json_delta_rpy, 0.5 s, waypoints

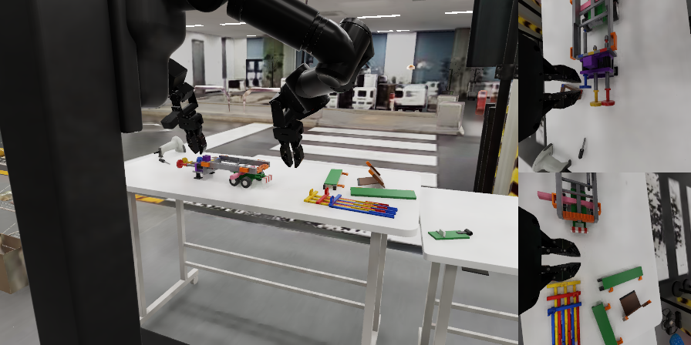R 438 -266 105, 42 -2 -91, -13 -99 -3, 14. L 528 160 95, 34 -4 -94, 11 99 0, 20. Camera -728 -628 412, 89 37 -27, 39 -92 0

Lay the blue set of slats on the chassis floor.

{"right": {"position": {"x": -41.7, "y": -86.0, "z": -12.0}, "rotation": {"roll": -0.8, "pitch": 4.8, "yaw": 0.3}, "grip": 0.28}, "left": {"position": {"x": 0.0, "y": 0.0, "z": -0.1}, "grip": 0.19}}
